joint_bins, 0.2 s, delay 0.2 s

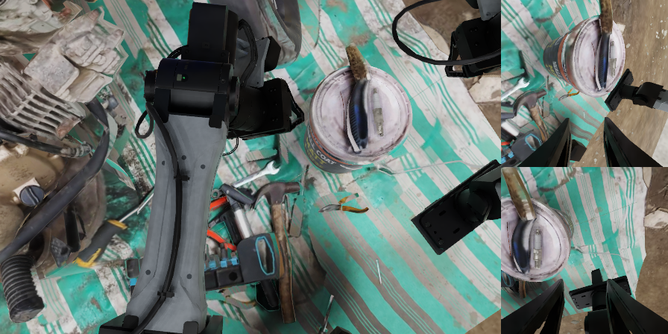R joints -6 76 81 -91 0 13, 213 -333 340, 6 -1 -100, -33 -94 -1, 43. L joints -40 127 126 -75 38 -12, 300 -73 316, -24 -60 -76, -46 -62 63, 34. Camera 177 77 862, 16 -11 -98, -56 -83 0

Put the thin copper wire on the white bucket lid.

done
